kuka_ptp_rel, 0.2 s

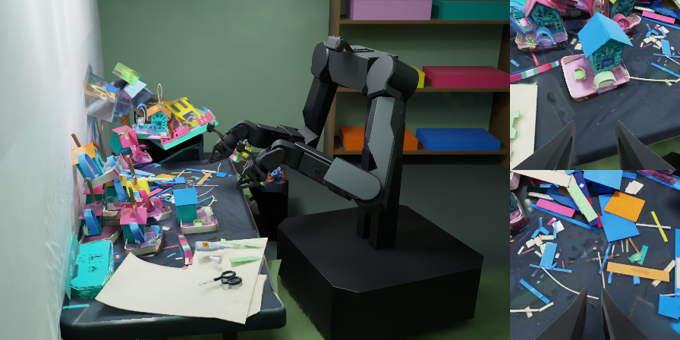R joints -11 14 17 -104 -1 -45 71, 448 -270 111, 64 -27 -71, -44 -90 -5, 14. L joints 28 -26 -52 109 31 31 -58, 452 71 142, 67 -32 -67, -43 -90 0, 40. Camera 990 1686 810, -32 -88 -34, -94 34 0

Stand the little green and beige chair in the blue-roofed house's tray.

R: PTP_REL {A1 -7.36, A2 -9.80, A3 -0.31, A4 13.93, A5 11.47, A6 -11.85, A7 3.79}
R: GRIP(14.5)
L: GRIP(41.9)
